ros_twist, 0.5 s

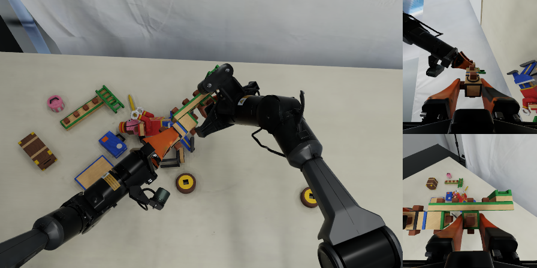R 430 -40 251, 45 54 -71, 74 -67 -4, 31. L 346 38 256, 74 -67 -4, 15 22 -96, 42. Camera -17 -42 989, 46 2 -89, 4 -100 0

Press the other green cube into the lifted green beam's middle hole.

right_twist: {linear: {x: 0.001, y: 0.001, z: 0.004}, angular: {x: 0.01, y: 0.00, z: -0.01}}
right_gripper: {position: 0.046}
left_twist: {linear: {x: 0.000, y: 0.002, z: 0.004}, angular: {x: 0.00, y: -0.02, z: 0.00}}
left_gripper: {position: 0.000}
